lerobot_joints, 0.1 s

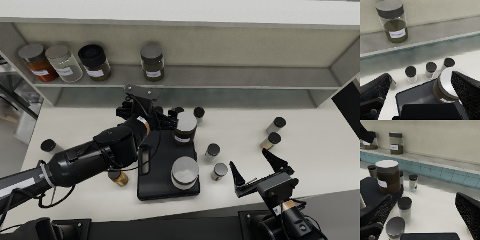R joints 13 1 1 -2 16 -5, 174 -248 192, 94 28 -19, 31 -94 12, 100. L joints -56 87 -63 57 38 -76, 319 24 252, 78 -23 -59, -27 -96 1, 99. Camera 14 -21 694, 51 -5 -86, -5 -100 3
{"right_j1.pos": 13.4, "right_j2.pos": 0.5, "right_j3.pos": 0.6, "right_j4.pos": -2.3, "right_j5.pos": 15.8, "right_j6.pos": -4.6, "right_grip.pos": 100, "left_j1.pos": -55.9, "left_j2.pos": 87.3, "left_j3.pos": -62.7, "left_j4.pos": 56.7, "left_j5.pos": 38.0, "left_j6.pos": -76.5, "left_grip.pos": 99}

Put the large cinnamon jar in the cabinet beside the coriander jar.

{"right_j1.pos": 13.4, "right_j2.pos": 0.5, "right_j3.pos": 0.6, "right_j4.pos": -2.3, "right_j5.pos": 15.8, "right_j6.pos": -4.6, "right_grip.pos": 100, "left_j1.pos": -62.6, "left_j2.pos": 91.8, "left_j3.pos": -65.0, "left_j4.pos": 60.1, "left_j5.pos": 41.9, "left_j6.pos": -83.3, "left_grip.pos": 100}
